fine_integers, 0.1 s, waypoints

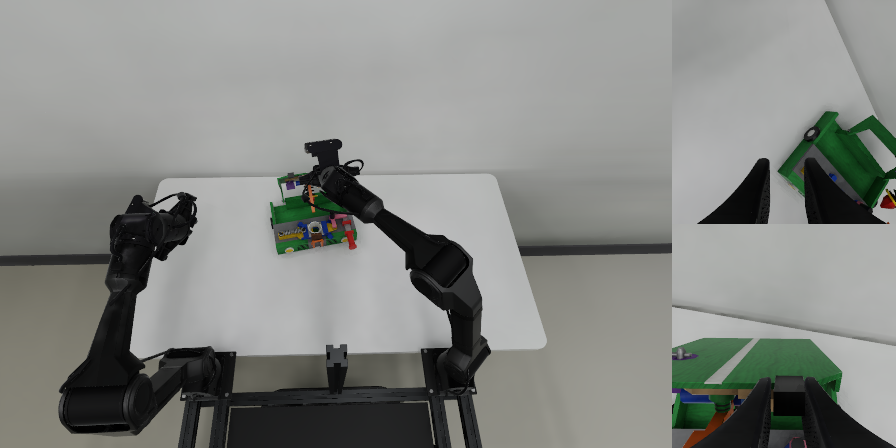R 450 7 271, 72 15 -68, 20 -98 0, 16. L 275 316 299, 53 2 -85, 75 -47 46, 16. Camera -126 -9 991, 50 -1 -87, -2 -100 1
44999,718,27149,-27912,-2759,-12236,1593,27480,31631,29930,23912,14382,7036,1577

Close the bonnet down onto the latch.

40025,-162,24350,-28647,-2705,-10750,0,27470,31592,29870,23779,14465,7000,1632
